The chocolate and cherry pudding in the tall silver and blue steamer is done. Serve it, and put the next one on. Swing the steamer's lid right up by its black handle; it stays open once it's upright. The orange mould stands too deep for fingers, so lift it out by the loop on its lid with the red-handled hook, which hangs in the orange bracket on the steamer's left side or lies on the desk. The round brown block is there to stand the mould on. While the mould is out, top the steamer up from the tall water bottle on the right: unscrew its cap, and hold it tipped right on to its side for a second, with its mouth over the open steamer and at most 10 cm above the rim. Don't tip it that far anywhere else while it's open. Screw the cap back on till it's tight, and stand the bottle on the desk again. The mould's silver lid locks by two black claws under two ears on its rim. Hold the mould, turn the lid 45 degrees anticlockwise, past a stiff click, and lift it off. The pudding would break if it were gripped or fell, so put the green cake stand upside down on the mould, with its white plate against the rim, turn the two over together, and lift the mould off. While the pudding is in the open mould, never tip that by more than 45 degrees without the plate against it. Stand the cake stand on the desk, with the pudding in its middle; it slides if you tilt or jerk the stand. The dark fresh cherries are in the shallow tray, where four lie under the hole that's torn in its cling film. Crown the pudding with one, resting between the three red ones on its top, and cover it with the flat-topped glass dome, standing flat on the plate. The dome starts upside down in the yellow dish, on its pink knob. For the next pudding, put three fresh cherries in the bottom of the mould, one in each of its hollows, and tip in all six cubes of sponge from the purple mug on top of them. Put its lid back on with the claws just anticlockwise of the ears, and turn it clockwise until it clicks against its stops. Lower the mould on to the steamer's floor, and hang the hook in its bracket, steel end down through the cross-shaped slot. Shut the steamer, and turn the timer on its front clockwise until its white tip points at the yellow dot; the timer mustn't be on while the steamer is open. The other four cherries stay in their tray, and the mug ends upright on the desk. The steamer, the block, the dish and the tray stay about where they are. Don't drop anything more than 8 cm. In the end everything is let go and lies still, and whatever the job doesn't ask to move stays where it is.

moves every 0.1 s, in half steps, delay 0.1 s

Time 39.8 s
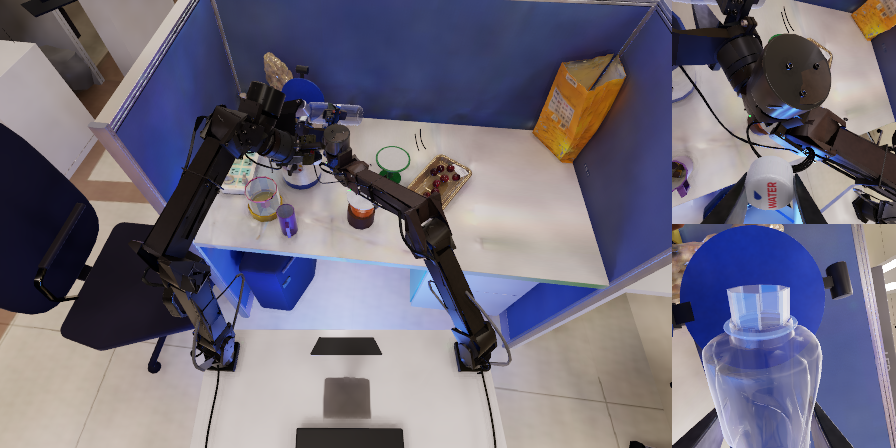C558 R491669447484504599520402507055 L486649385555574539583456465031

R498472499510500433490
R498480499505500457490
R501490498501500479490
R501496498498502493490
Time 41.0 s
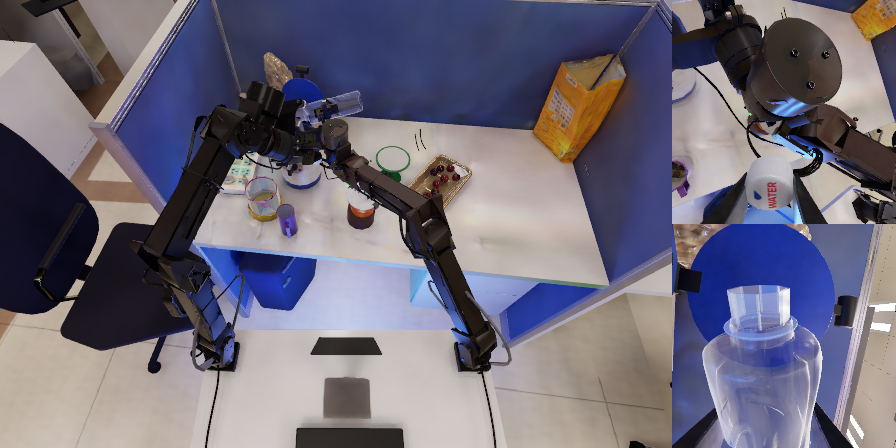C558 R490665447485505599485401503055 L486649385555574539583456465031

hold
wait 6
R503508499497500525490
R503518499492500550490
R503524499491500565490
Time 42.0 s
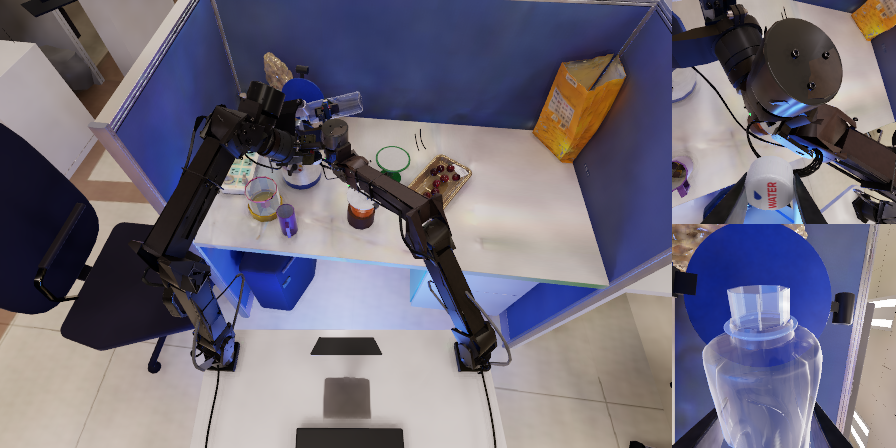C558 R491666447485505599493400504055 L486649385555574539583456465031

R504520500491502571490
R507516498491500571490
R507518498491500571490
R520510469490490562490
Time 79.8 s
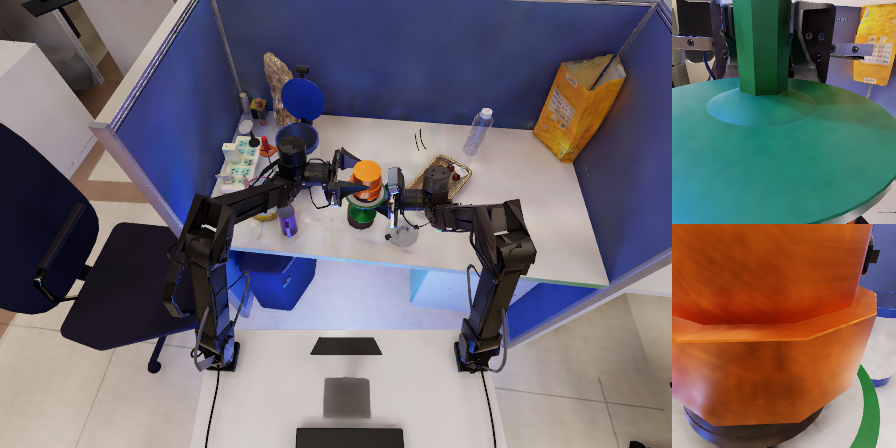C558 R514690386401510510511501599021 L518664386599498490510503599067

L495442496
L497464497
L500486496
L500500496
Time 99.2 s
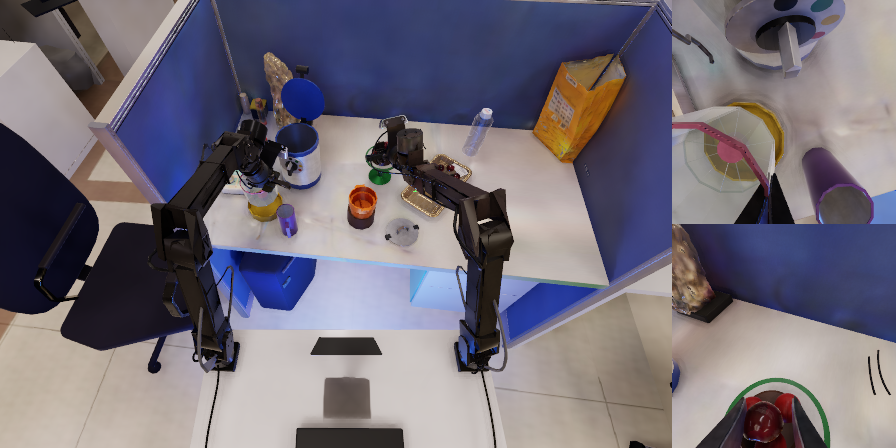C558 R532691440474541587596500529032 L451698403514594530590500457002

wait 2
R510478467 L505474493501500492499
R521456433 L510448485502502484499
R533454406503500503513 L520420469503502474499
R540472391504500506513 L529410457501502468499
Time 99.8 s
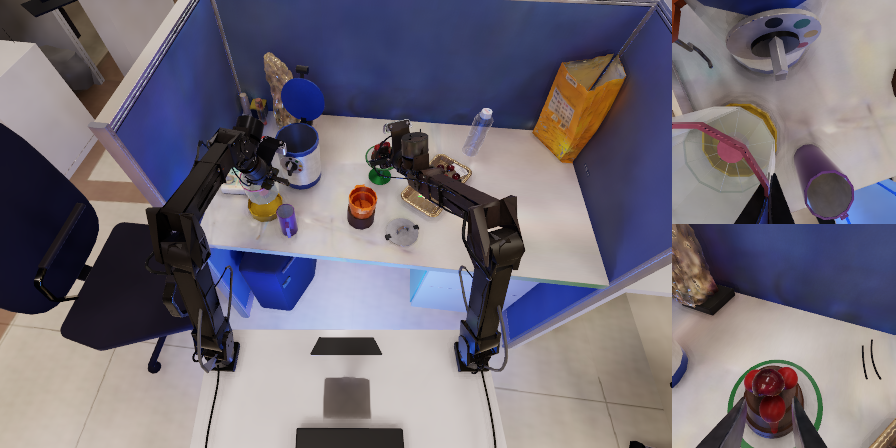C558 R535687430474543587596500529034 L452691401521593531589495456002

R531490388491500529514 L556418453500502460499
R521482392485500552508 L576428451500502453499
R506474408478500571508 L598444462499504446498
R495478421473500578505 L606452473500504442499
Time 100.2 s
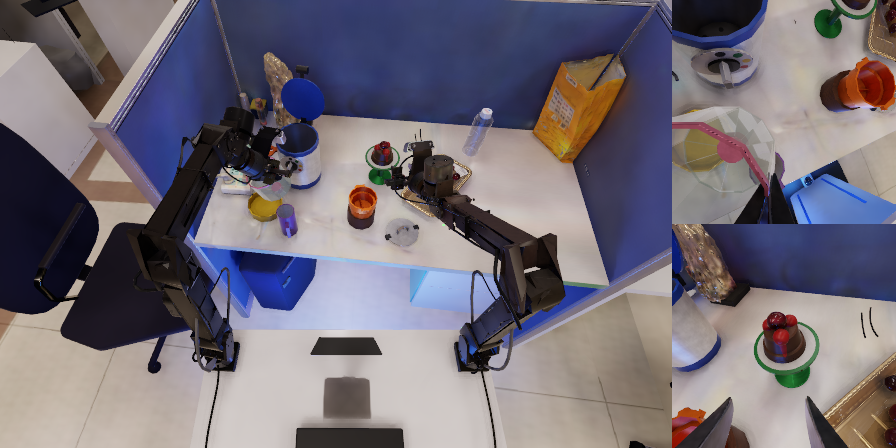C558 R541684408465542584594522528051 L463675392544584533585473454002

R489482432470502581500 L607456487503504441498
R487482438470502581500 L607452493503504441499
R484478445470500581500 L607448499505504440499
R482474451472500581500 L607450499503506439499
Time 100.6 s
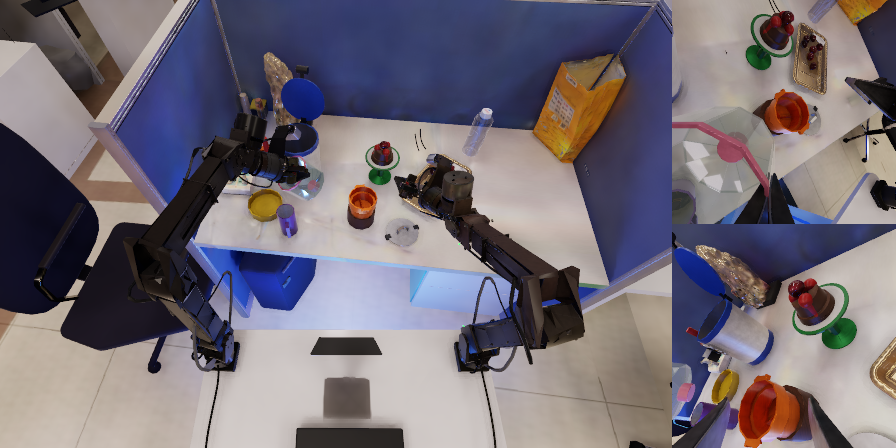C558 R540682395447535577571569517054 L483668389570563532570447452002

R479472458472500581500 L604448500504506437498
R479470464472502581500 L604444500506506438498
R477468476472502581500 L583450501505504451499
R473468486474502582500 L561456501506504462499
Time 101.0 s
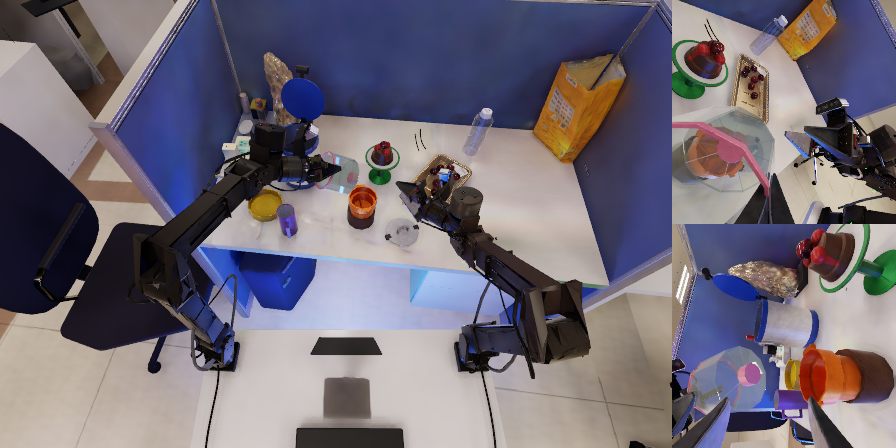C558 R537679387435519573528596499054 L502661388588535531547427450002

R468468494474500582500 L530478505504502478499
R468468501474500582500 L513492505502502490499
R477470504480502565500 L503496503
R486474503486502550500 L504498501
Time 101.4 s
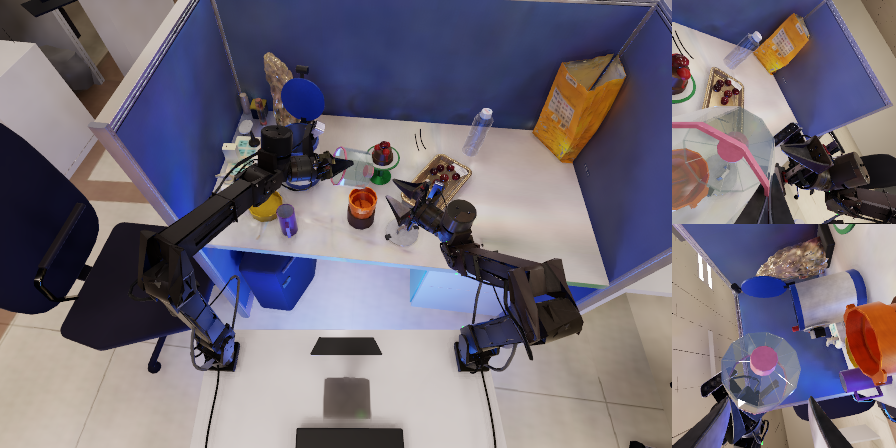C558 R531676385430499572479596481054 L508658388592524532538423449002

R495482502494502528500 L504496501
R499490502498502512500 L504496501
R501494503
R501496503
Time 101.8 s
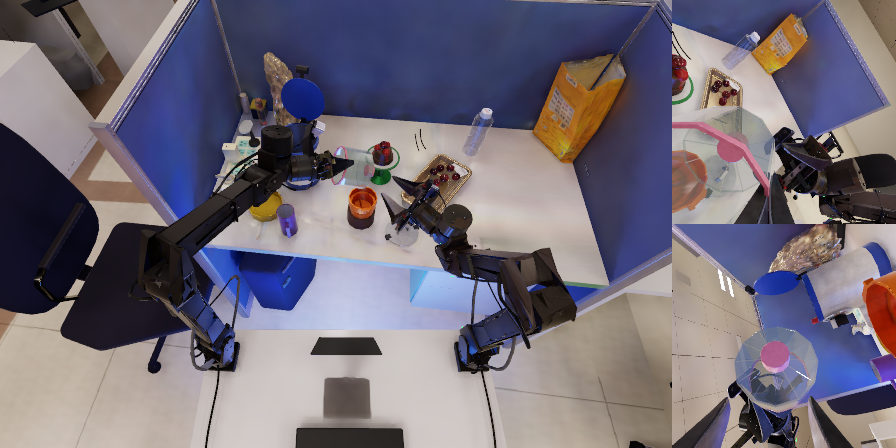C558 R529674385432491572464590476054 L508657388592523531537423448002

R501496503
R501496503
R502496501
hold
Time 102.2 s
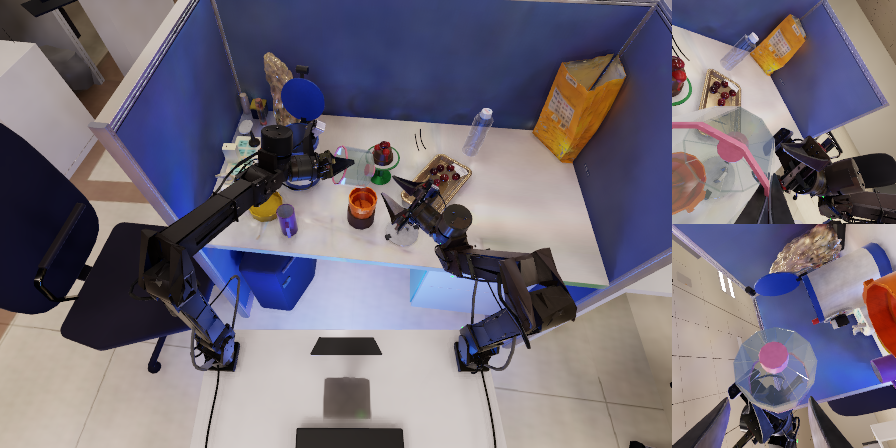C558 R529674386432491573463590476054 L508657388592522531536423448002

hold
R482496521503500499500
R461496541503500497500
R453498551
R455500552501502496500
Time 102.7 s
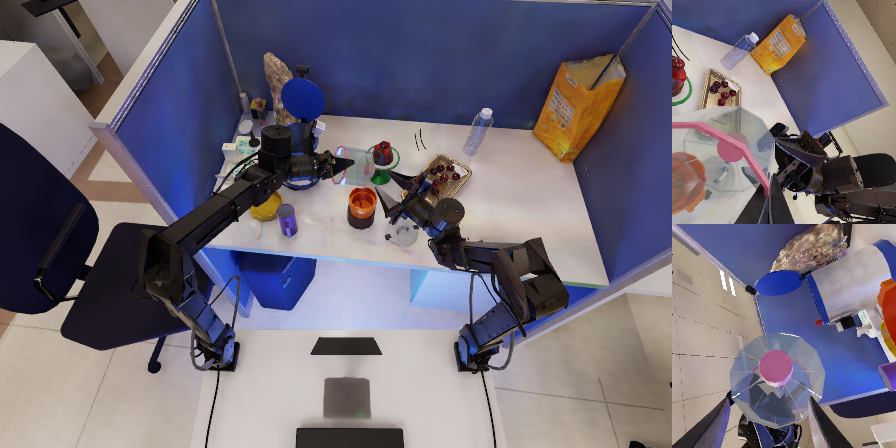C558 R524672391432490572463590478054 L508657388592522531536423448002

R466502539
R478504526
R491504514499502497463
R498506506499500497463
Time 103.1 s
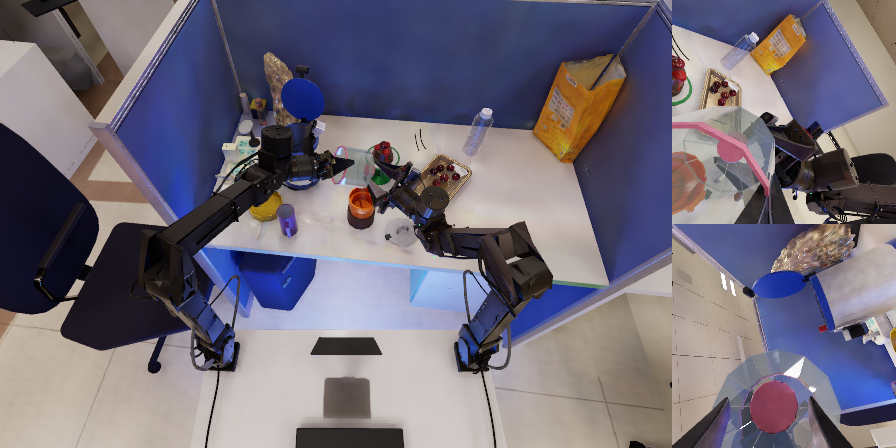C558 R518671397432490573464591479048 L508657388592522531536423448002

R499506502499500497477
R499502502501500498487
R499504502501500498487
R499502502501500498487
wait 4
L500502500498500499519
L500502500500500500519
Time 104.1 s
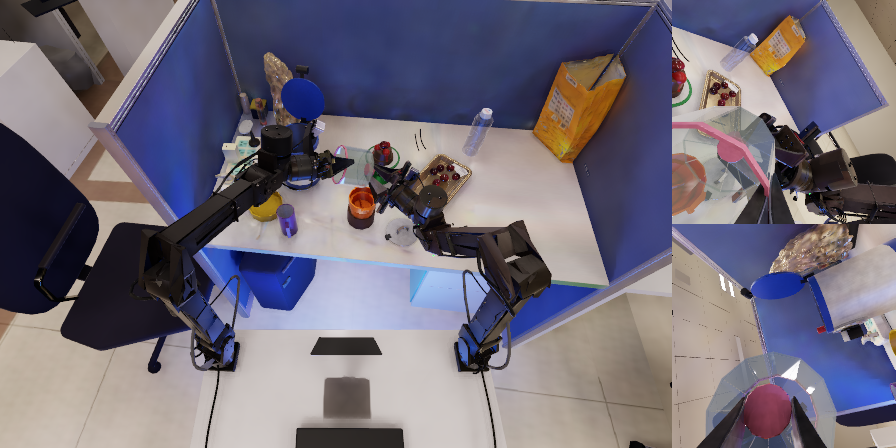C558 R518672398432491573465591478031 L508657389592522531536423447005

L500502500500500500512
R501488498
R501488498
R501490498
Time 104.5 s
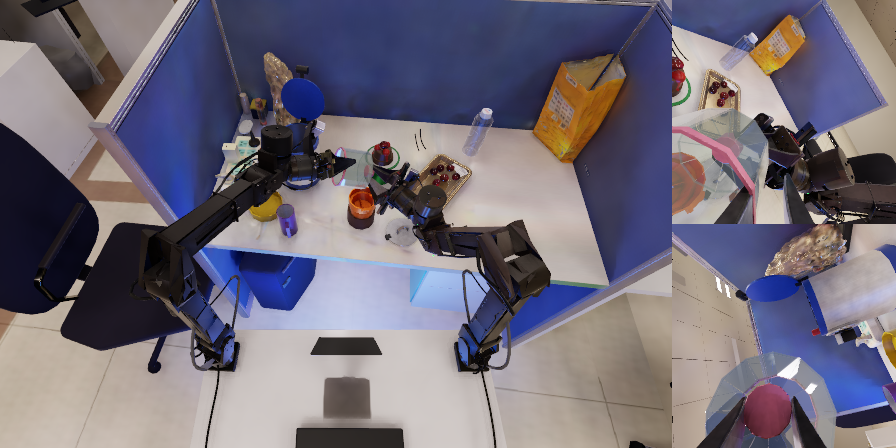C558 R518674398432493573466591478031 L508657388593522531536423448019

R501492498
R501496498
hold
L481492499
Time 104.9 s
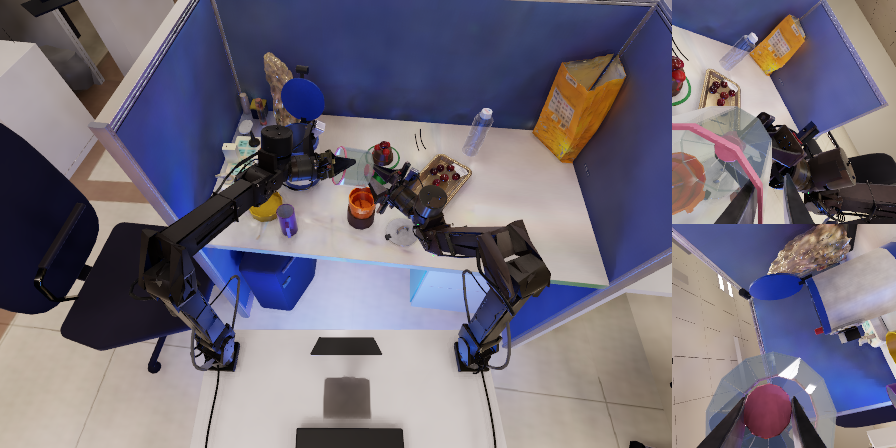C558 R518673398432492573466591479031 L508657388593522531536423448019

L463486497
L447480489
L442480485
R504496512506498483490 L434482477
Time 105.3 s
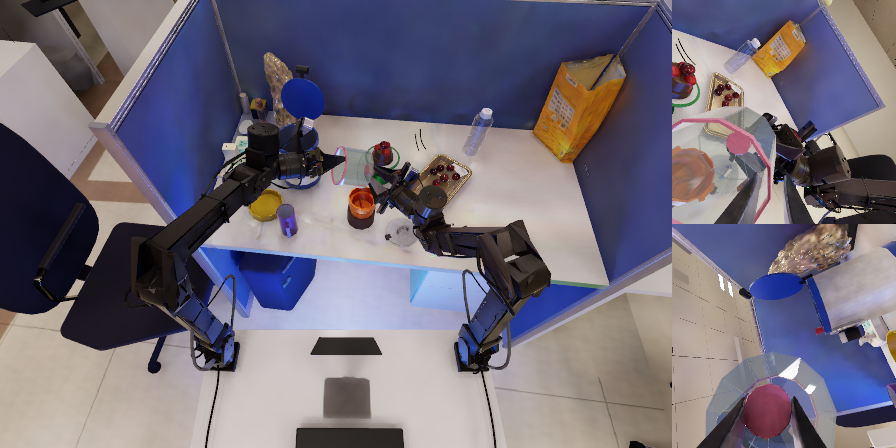C558 R518673398432491573465591479031 L500654388592521532536423448019

R509492527511496466490 L425484472
R513488545516496444490 L453490478
R515494552520494429490 L485498488
R517498553521492420490 L500504494
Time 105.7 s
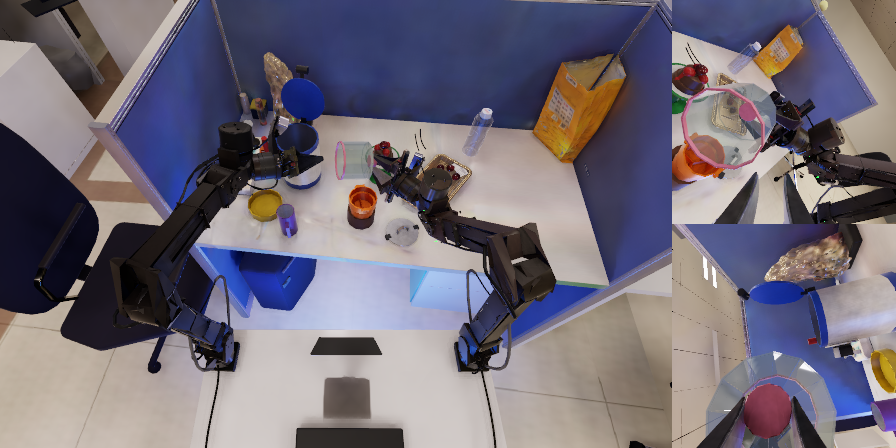C558 R520669404430501571487598486031 L490651385592521532536423447019

R517502553520490418490 L500504496
R515504551518490417490 L499504497
R517512551517490419490
R519512552517490419490
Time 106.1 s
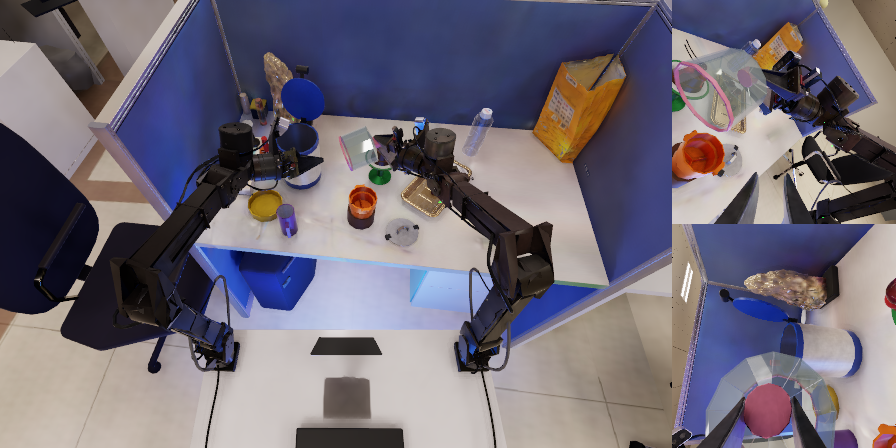C558 R523664416433524570536593502031 L490651384593521531536423447019

R523508553518490417490
R524504551518490417490
R524504550518490417490
R522504549517490419490
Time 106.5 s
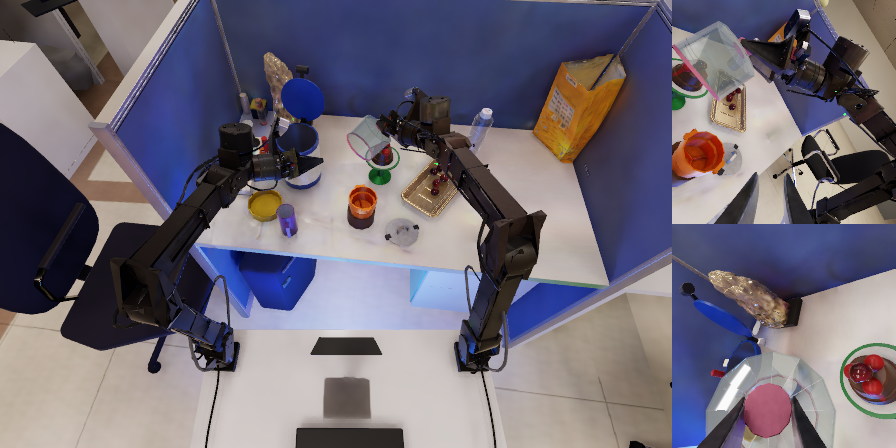C558 R527662427447545572576563516031 L490651384593522531536423448019

R520504548517490421490
R521506546517492425490
R521510542516492429490
R516528527507494452490
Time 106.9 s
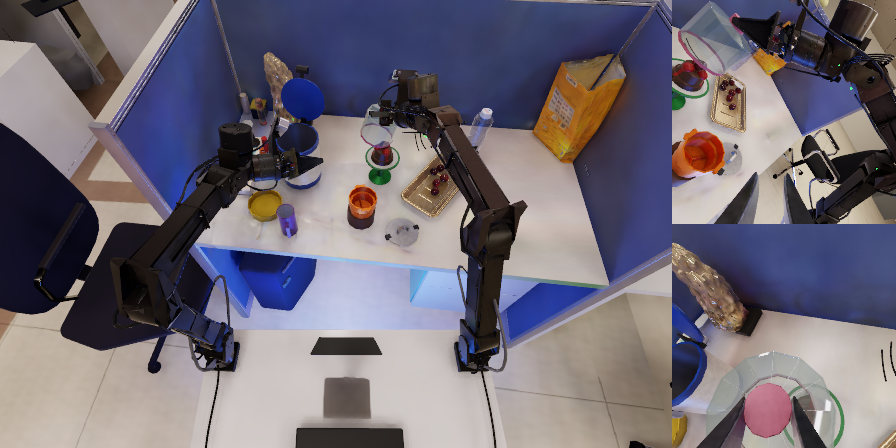C558 R531660438468555577595519526031 L489651384593522531536423448019

R508544512502496471490
R504558501499498487490
R500562500500498494490
R500552500
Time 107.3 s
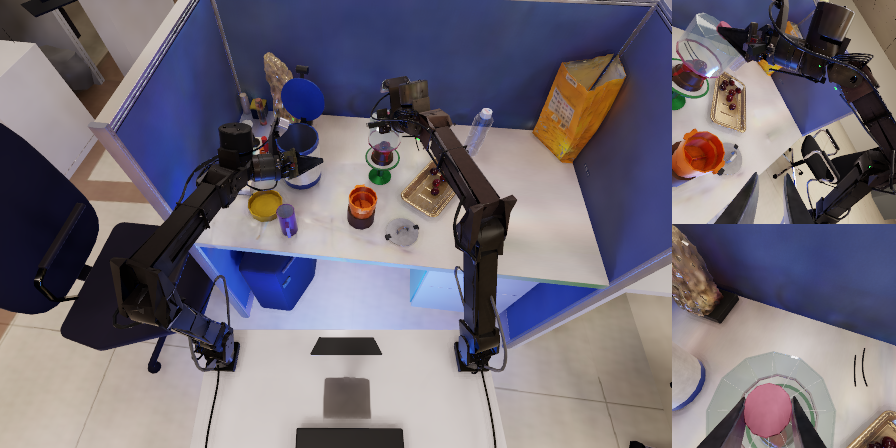C558 R532670440476559577596502529031 L489651384593522531536423448019

R499542504
R499528504
R499520502
R500504500
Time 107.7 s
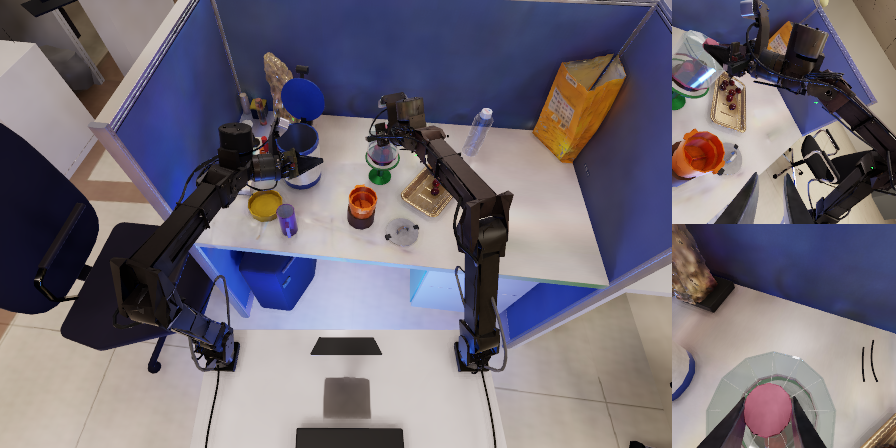C558 R532680440475559577596502529031 L489651384593522531536423448019

hold
R501492498
R501492498
R501494498
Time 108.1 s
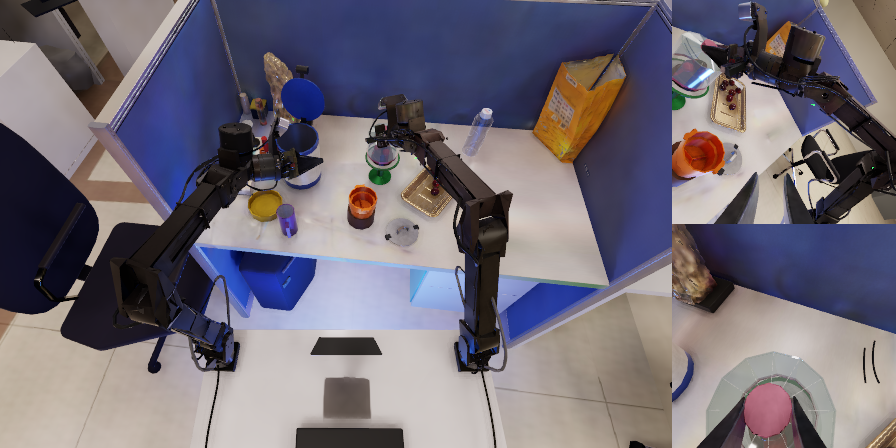C558 R532681441475558578596502529031 L489651384593522531536423448019

R501496498
hold
hold
hold
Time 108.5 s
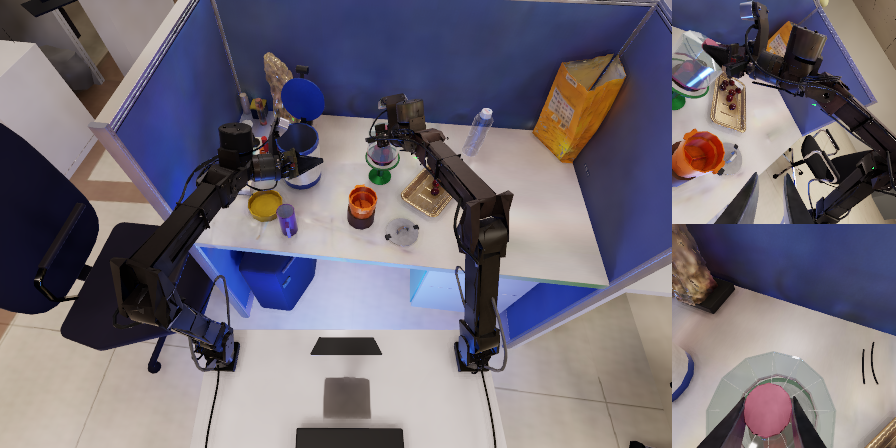C558 R532680440475558578596501530031 L489651384593522531536423448019

hold
hold
hold
R501508498
R501518496
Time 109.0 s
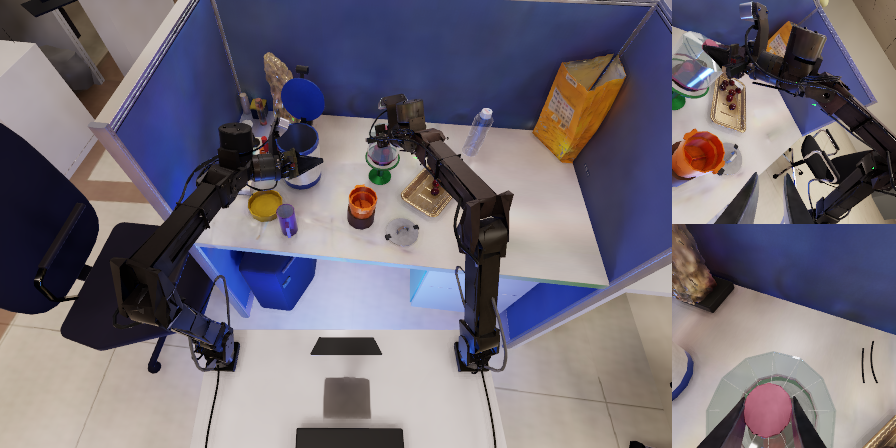C558 R532680440475558578596501529031 L489651384593522531536423448019

R501522498
R500518500
R501512503
R501512503
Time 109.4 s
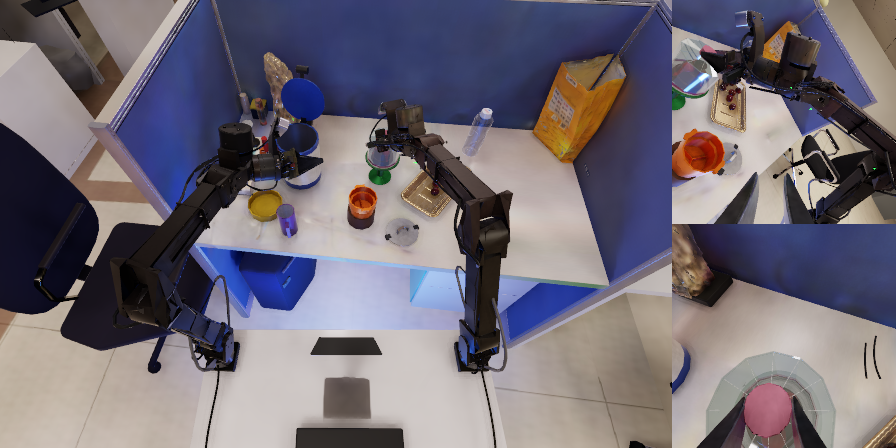C558 R533684439476559577596501530031 L489651384593522531536423448019

R501506503502500501519
R501502503502500501519
R500504500500500500514
R501514498
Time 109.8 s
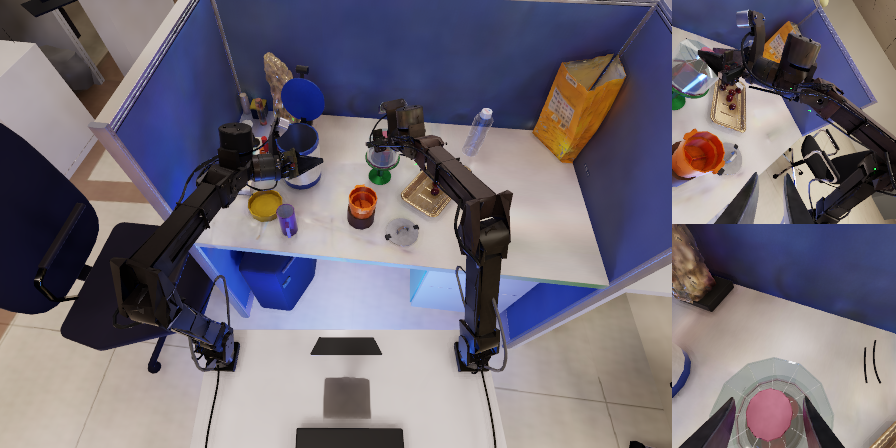C558 R532683440475556579596501530048 L489651384593522531536423448019

R501518498
R501518498
R503518499
R501516498
R501516498
R501512498
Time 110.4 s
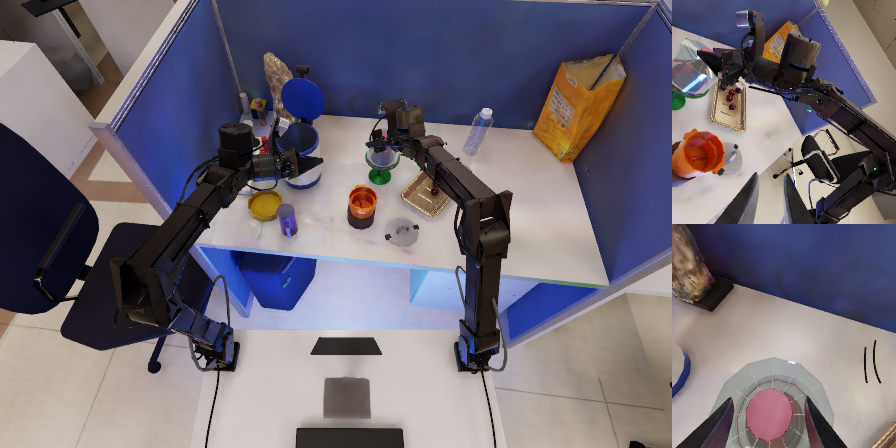C558 R532684440475557578596501530049 L489651384593522531536423448019

R500506500
hold
hold
hold
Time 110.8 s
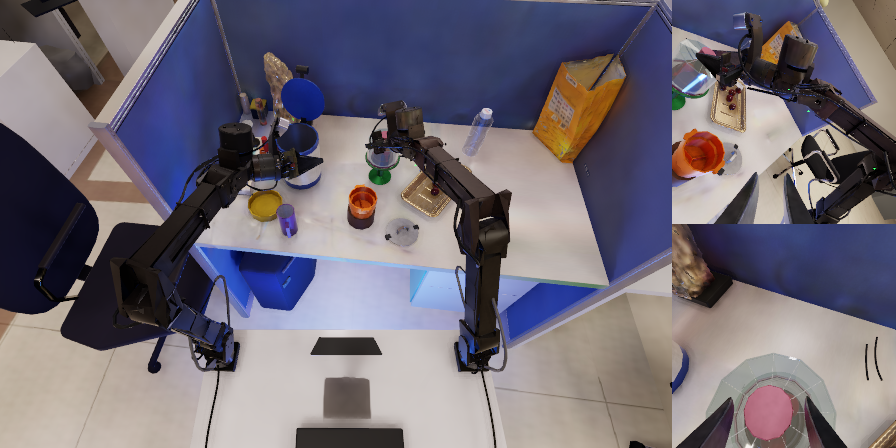C558 R532685440475558578596501530049 L489651384593522531536423448019

hold
R506478485
R510460472
R511442464
R511434464
R527476467490514503500
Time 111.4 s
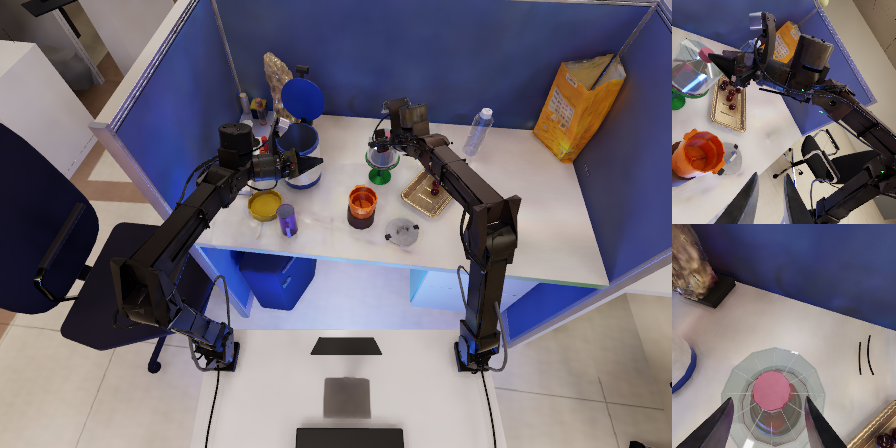C558 R534678435475558578596501530049 L489651384593522531536423448019

R540516472482526504500
R562548470470542506492
R577554465465554508492
R584560463465560508493
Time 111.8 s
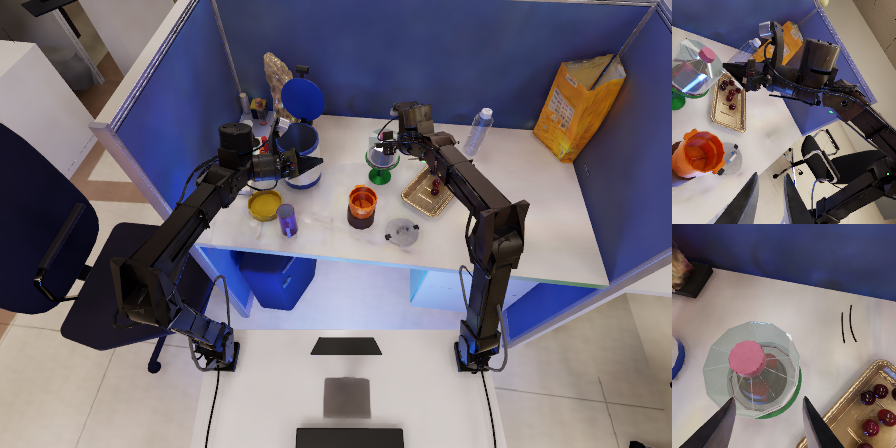C558 R542681429488567573599505512045 L489651384593522531536423448019

R582568462462562509500
R582584462462562509495
R584594459460562509500
R583600460463560508500
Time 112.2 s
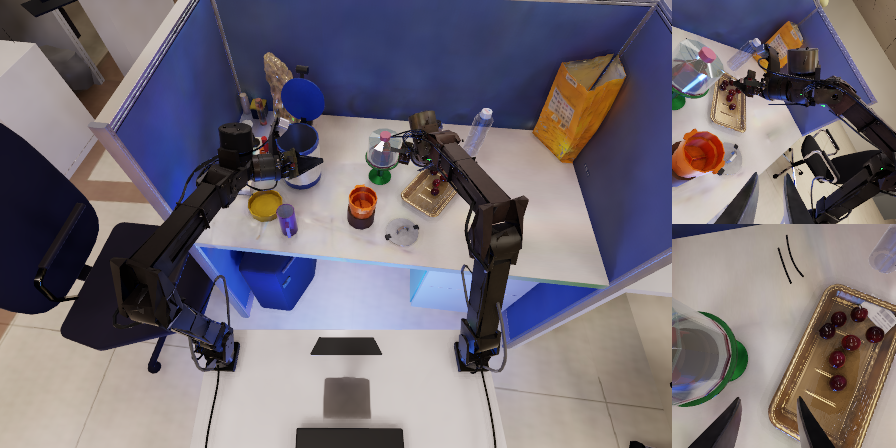C558 R557695423509583555596508472038 L489651384593522531536423448019

R581604460463560508500
R564584466470550506500
R548560473479538505500
R524524488491520501500
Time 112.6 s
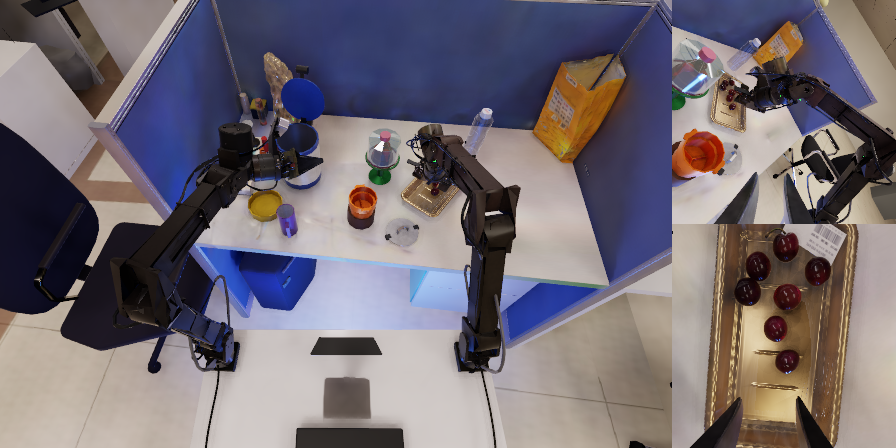C558 R571714416520593530581502441037 L489651384593522531536423448019

R508506495496508500500
R503498497
R501500496
R501502496
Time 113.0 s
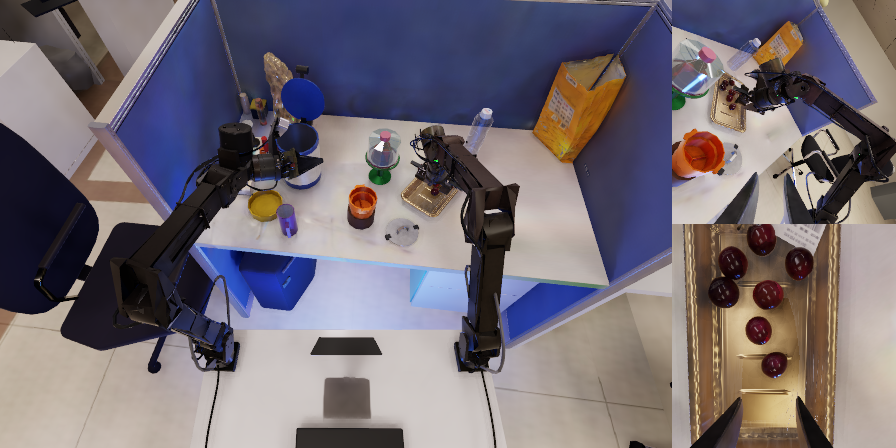C558 R573715416521594527577501437037 L489651384593522531536423448019

R501500496
hold
hold
hold
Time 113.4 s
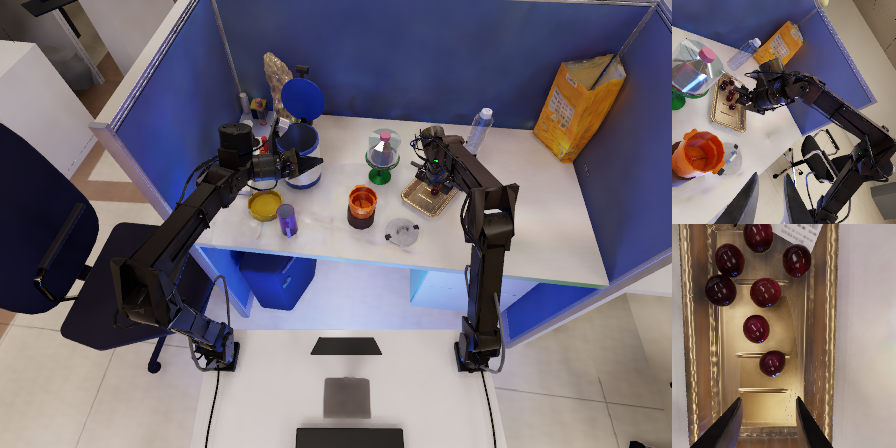C558 R573716415521594526577500436037 L489651384593522531536423448019

hold
R510514512
R522528527
R522544527
R516548521
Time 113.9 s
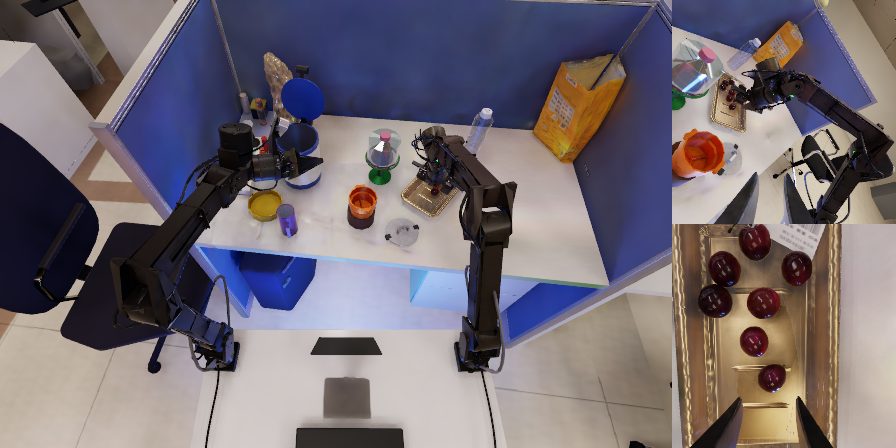C558 R575719418522594525576500435037 L489651384593522531536423448019

R504540512
R498532506
R497518503502498501481
R499508502502498501481
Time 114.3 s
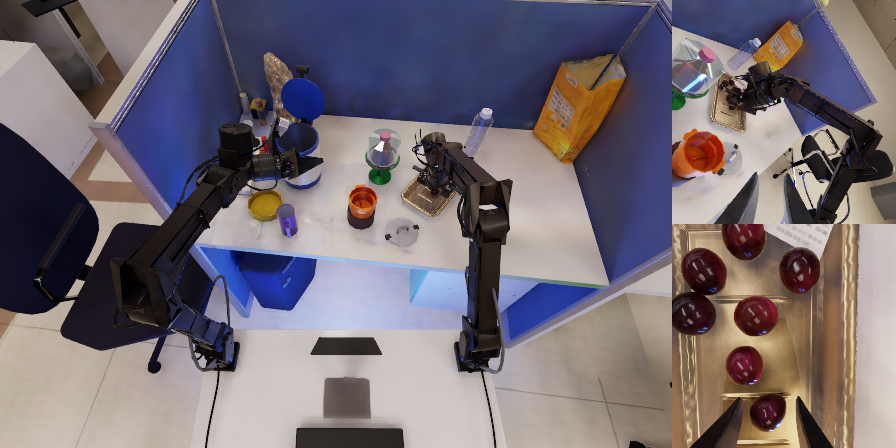C558 R577726420522594525576500435033 L489651384593522531536423448019

R499502502502498501490
R497500501502498501495
R497500501500498500495
R497500501500498500495
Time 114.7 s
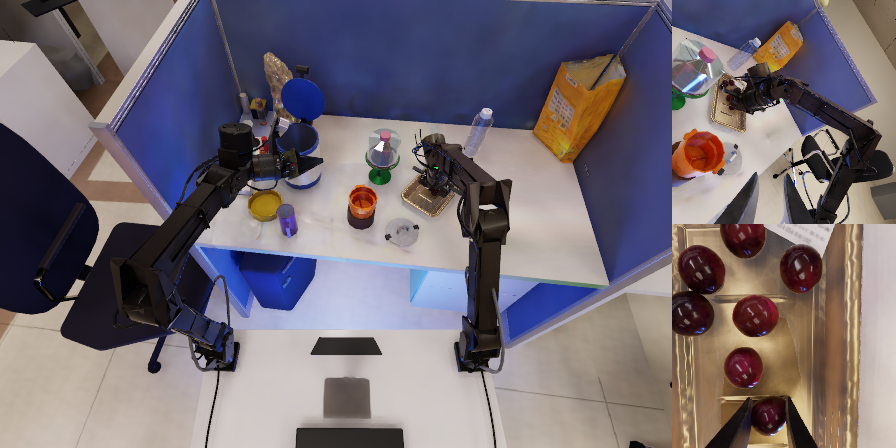C558 R577727420522594526576500435024 L489651384593522531536423448019

R499500502500498500505
hold
hold
hold
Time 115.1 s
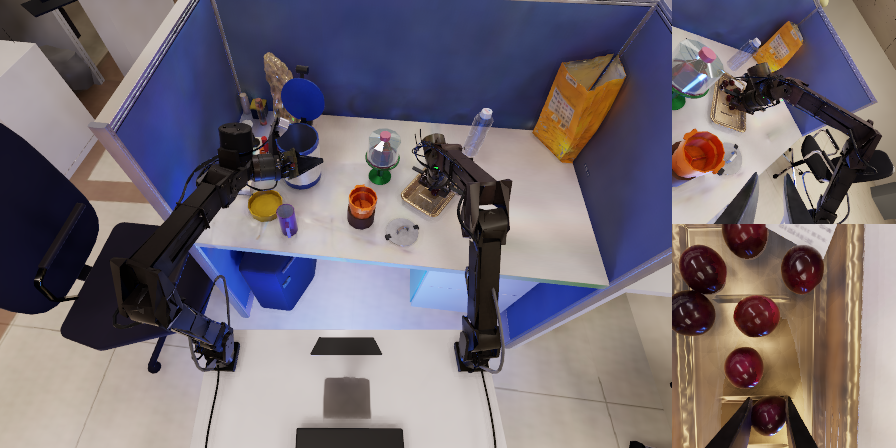C558 R577727420522594526577500436024 L489651384593522531536423448019

R498478499
R498456499
R499440497
R500434496
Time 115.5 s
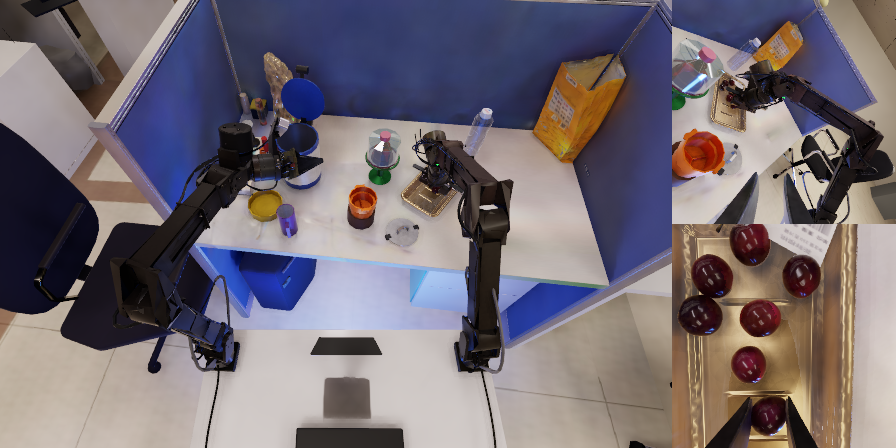C558 R577723420522594526577500436024 L489651384593522531536423448019

R480438484499488502500
R461446473497476501500
R427442460496458500500
R410438449496444500500
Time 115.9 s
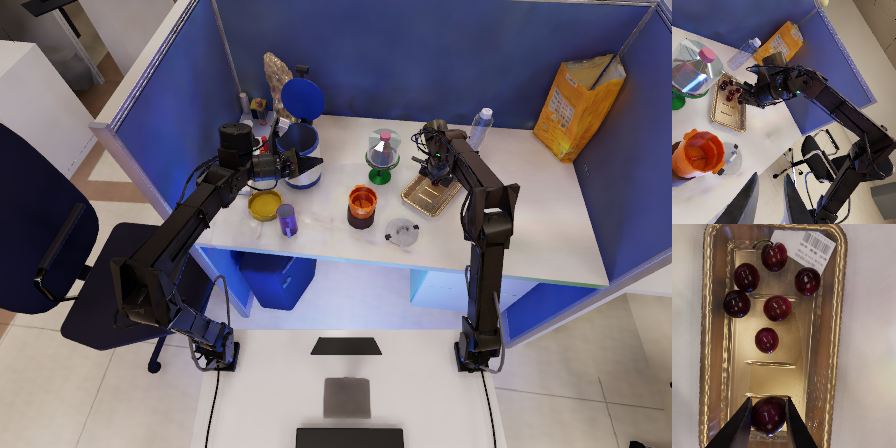C558 R572711418519594528583500444024 L489651384593522531536423448019

R401442444496438500500
R403448445496436500500
R403458445494436500500
R401462444494436500500
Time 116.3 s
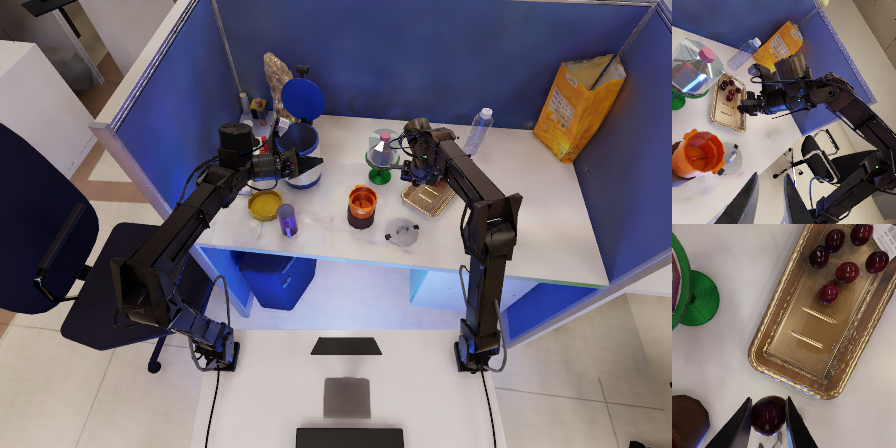C558 R550700407505595531599499485024 L489651384593522531536423448019

R402466442494436498500
R404468443496436499500
R403476445496436500500
R405484445496436500500
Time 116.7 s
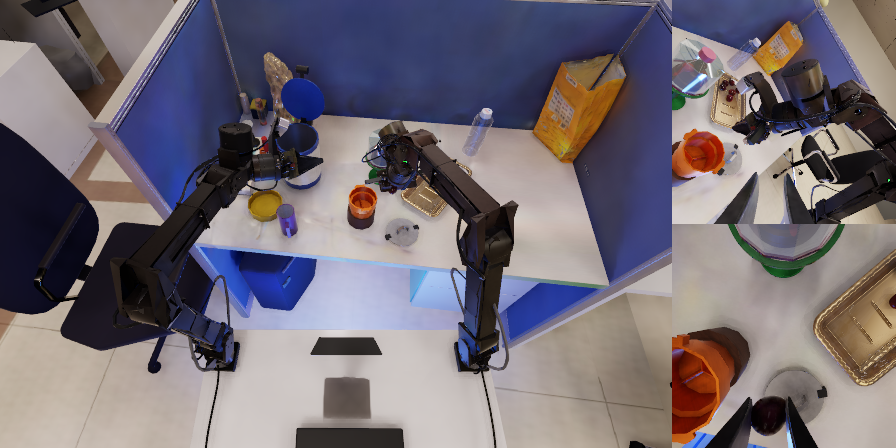C558 R533695398495596529598499522024 L489651384593522531536423448019

R425494455496450500500
R444500466497462501500
R474502484497480501500
R491502495497492501500
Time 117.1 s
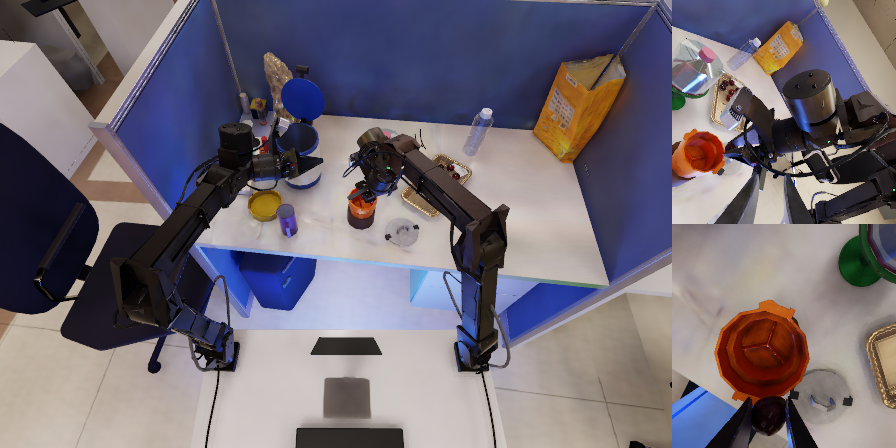C558 R519694390486596524586500551024 L489651384593522531536423448019

hold
hold
hold
hold
R488518510484526498500
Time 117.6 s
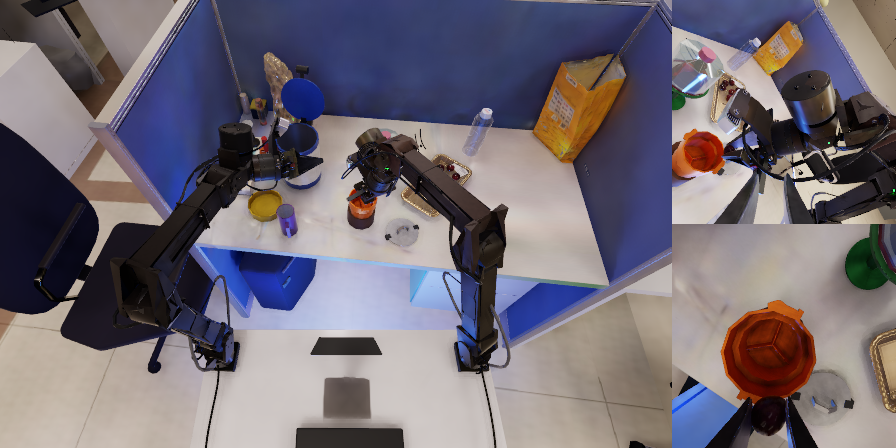C558 R519694390486596524586500551024 L489651384593522531536423448019

R472534524470552495500
R481552512472546496500
R496552494482526496500
R500536496494512500500
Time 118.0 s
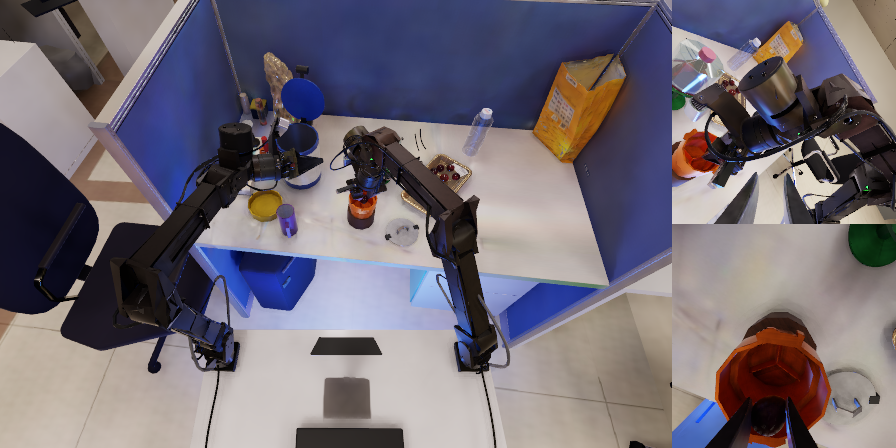C558 R516701394492599513595503532024 L489651384593522531536423448019

R498534499
R497520501500502500514
R497504503502502501506
R499500502
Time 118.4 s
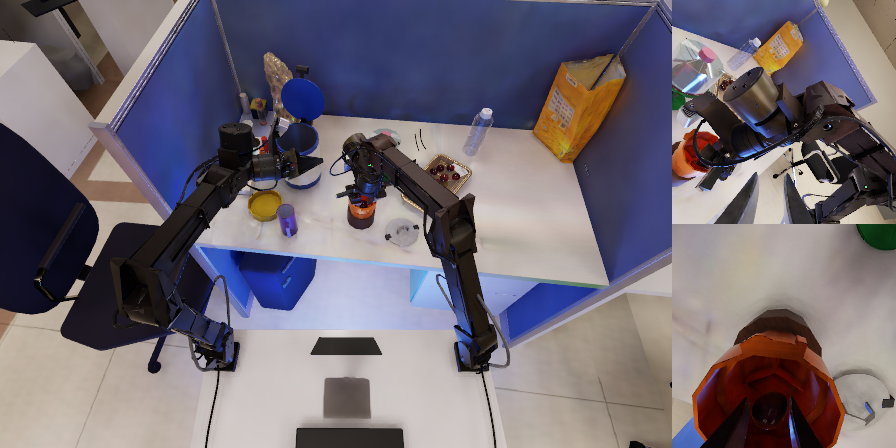C558 R516706394493599511596504529030 L489651384593522531536423448019

hold
hold
hold
hold
